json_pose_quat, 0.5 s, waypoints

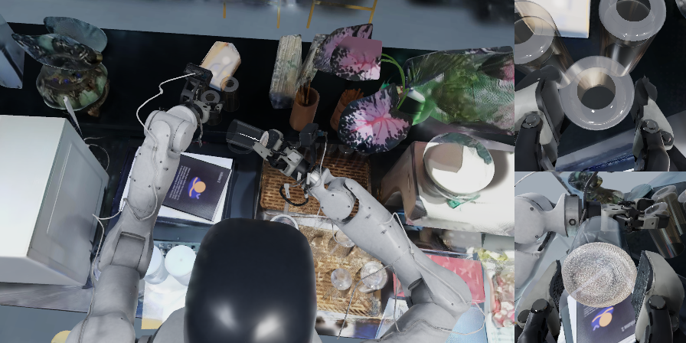R 532 -1 363, 50 85 17, 77 -35 -54, 61. L 691 156 288, 78 -26 -57, -31 -95 1, 56. Camera 14 -16 1276, 43 2 -90, 8 -100 2
{"right": {"position": [0.532, -0.001, 0.363], "rotation": [0.551, -0.629, -0.146, -0.529], "gripper": 0.061}, "left": {"position": [0.691, 0.156, 0.288], "rotation": [0.075, 0.874, -0.137, 0.460], "gripper": 0.056}}

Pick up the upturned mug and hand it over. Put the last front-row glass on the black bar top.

{"right": {"position": [0.538, 0.012, 0.368], "rotation": [0.592, -0.581, -0.114, -0.546], "gripper": 0.020}, "left": {"gripper": 0.016}}
